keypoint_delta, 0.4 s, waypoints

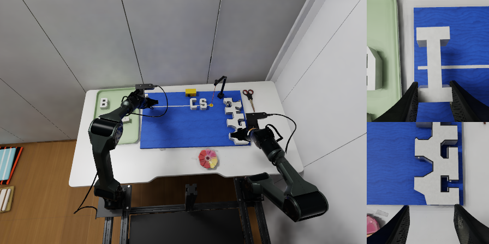R 287 881 417, -3 87 49, 100 0 6, 46. L -214 961 635, -1 86 50, 100 -1 4, 30. Camera 1057, 0 88 47, 100 0 0

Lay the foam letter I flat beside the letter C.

R500500500504500501495500500 L659509507482502496522501499
